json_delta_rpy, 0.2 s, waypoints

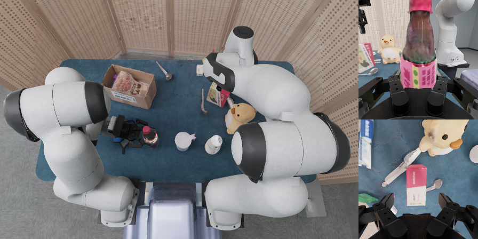R 505 -231 204, 0 0 -100, -89 46 0, 85. L 243 103 139, -17 -98 -12, -99 17 1, 55. Camera -15 -27 1081, 35 0 -94, 3 -100 1

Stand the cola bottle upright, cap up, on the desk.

{"right": {"rotation": {"roll": -0.1, "pitch": 0.0, "yaw": 0.0}}, "left": {"position": {"x": -0.7, "y": -1.1, "z": -5.1}, "rotation": {"roll": -0.1, "pitch": -0.2, "yaw": -0.1}, "grip": 0.18}}
